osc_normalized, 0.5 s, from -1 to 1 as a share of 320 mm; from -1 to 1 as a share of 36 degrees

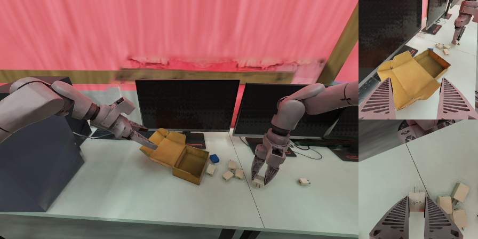R 453 -319 45, -13 7 -99, 45 90 1, 40. L 535 163 196, 34 -62 -71, -88 -48 0, 119. Base. Camera 49 24 607, 84 2 -54, 3 -100 1

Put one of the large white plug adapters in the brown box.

[0.003, 0.000, 0.054, -0.005, 0.007, -0.571, 1.00, 0.000, 0.000, 0.000, 0.000, 0.000, 0.000, -0.98, 0.000, 0.000, 0.000]
